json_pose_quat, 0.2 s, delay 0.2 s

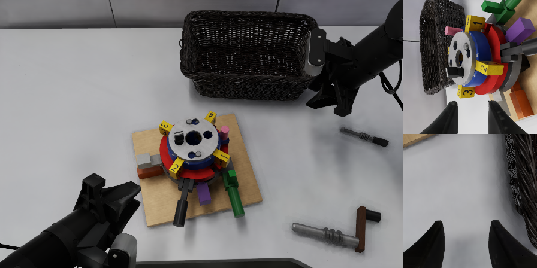R 395 -205 132, 11 38 -92, 98 -17 5, 33. L 181 102 182, 69 -55 -48, -49 15 -86, 20. Camera -9 9 698, 50 -1 -87, -1 -100 1
{"right": {"position": [0.395, -0.205, 0.132], "rotation": [0.111, -0.746, -0.635, -0.169], "gripper": 0.033}, "left": {"position": [0.181, 0.102, 0.182], "rotation": [0.177, -0.446, 0.736, -0.478], "gripper": 0.020}}

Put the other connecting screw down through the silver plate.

{"right": {"position": [0.396, -0.258, 0.106], "rotation": [0.087, -0.781, -0.600, -0.149], "gripper": 0.034}, "left": {"gripper": 0.021}}
